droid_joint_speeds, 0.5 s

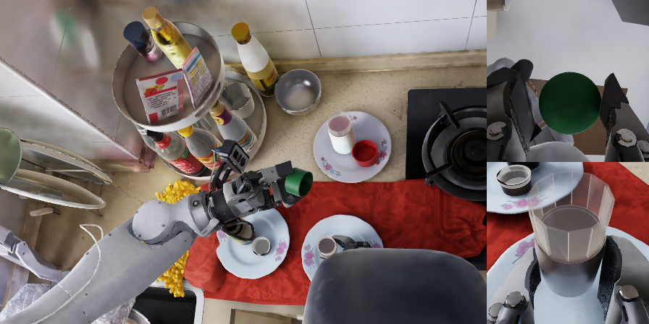R joints -38 -57 -11 -110 -44 27 -3, 292 132 55, 46 86 -23, 88 -48 0, 44. L joints 97 11 -80 -122 -100 -25 -40, 367 164 334, 40 -92 6, 18 15 97, 44. Camera 117 -10 1131, 31 30 -90, 10 -96 -28

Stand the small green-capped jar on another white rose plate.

[-0.04, -0.03, -0.01, 0.09, -0.01, -0.03, -0.06, 1.00, 0.00, 0.00, 0.00, 0.00, 0.00, 0.00, 0.00, 1.00]
